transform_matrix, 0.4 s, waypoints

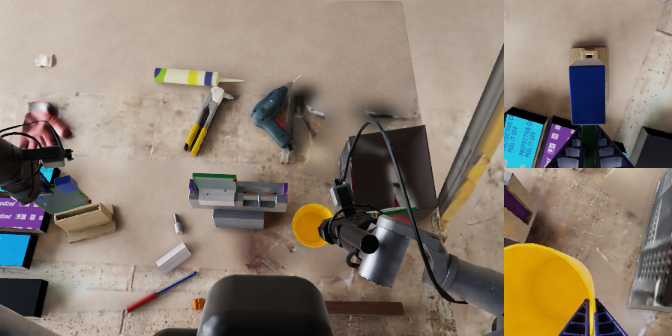R 374 -198 168, 52 21 -83, 31 -95 -5, 6. L 401 474 272, 6 -20 -98, -96 -29 0, 10. Camera 55 -18 1173, 41 2 -91, 2 -100 -1
right matrix: 0.795 0.310 0.521 0.374 0.231 -0.949 0.212 -0.198 0.560 -0.048 -0.827 0.168; gripper: 0.006
left matrix: 0.284 -0.957 0.061 0.401 -0.935 -0.290 -0.202 0.474 0.211 0.000 -0.977 0.272; gripper: 0.010

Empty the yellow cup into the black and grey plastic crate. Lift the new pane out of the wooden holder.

right matrix: 0.920 0.105 0.377 0.339 0.039 -0.983 0.179 -0.151 0.390 -0.150 -0.909 0.096; gripper: 0.000
left matrix: 0.283 -0.957 0.062 0.401 -0.936 -0.289 -0.202 0.474 0.212 -0.001 -0.977 0.272; gripper: 0.000
